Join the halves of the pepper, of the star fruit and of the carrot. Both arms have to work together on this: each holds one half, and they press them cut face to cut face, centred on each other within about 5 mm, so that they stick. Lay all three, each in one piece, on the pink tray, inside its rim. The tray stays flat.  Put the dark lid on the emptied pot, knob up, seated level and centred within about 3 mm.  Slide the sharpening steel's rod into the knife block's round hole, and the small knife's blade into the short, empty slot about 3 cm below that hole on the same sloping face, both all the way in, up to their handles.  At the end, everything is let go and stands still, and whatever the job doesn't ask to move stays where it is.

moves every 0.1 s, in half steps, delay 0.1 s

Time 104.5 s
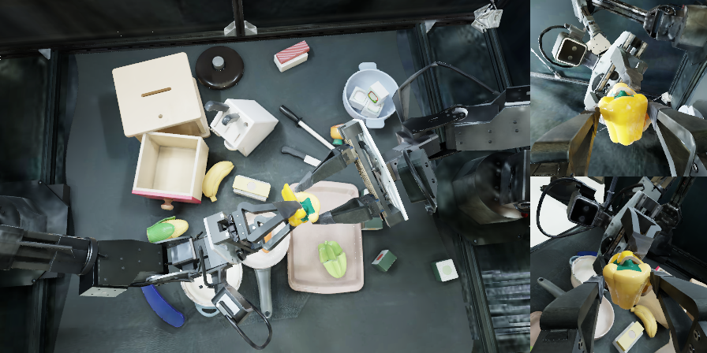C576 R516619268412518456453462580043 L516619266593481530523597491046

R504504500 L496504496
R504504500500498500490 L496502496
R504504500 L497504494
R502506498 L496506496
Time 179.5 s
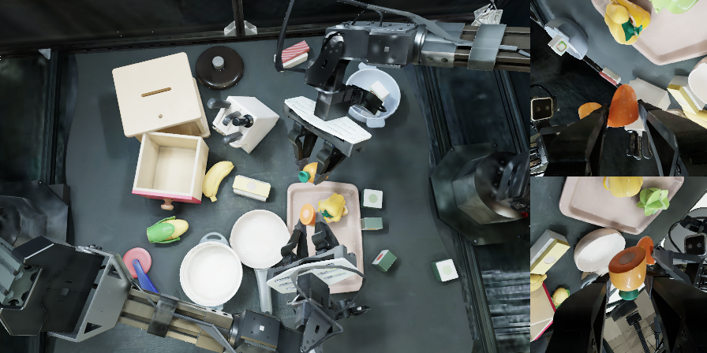C576 R520644283489573432557449436029 L524653269515551585428565474028

R480482462459530492490 L500516500506500503490
R482490462459530490490 L498516500
R482496462459530488490 L498510500
R482506462459530488490
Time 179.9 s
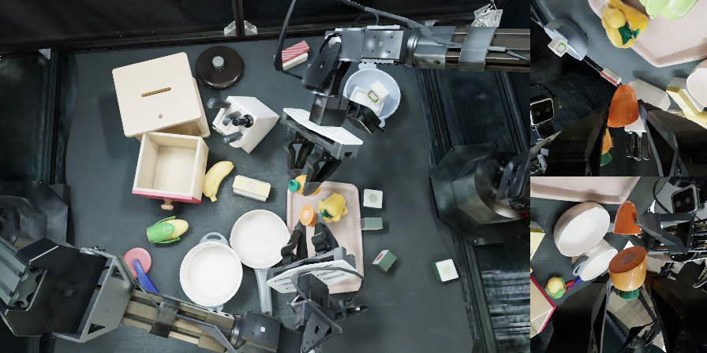C576 R515641277480557421546434440029 L524655269515550585428565475028

R483512466463526490490
R489514473471520491490
R492514477475516492490
R494514477479514492490
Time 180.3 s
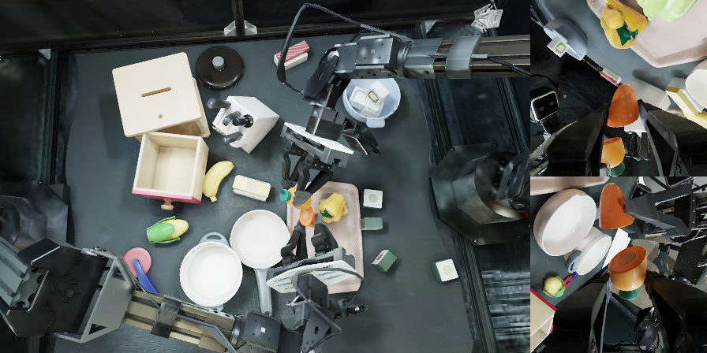C576 R512642273471545415536423447029 L524655269515549586427564476028

R496514480481514492490
R498512478482512494490
R498512480482510494490
R498512478483508492490
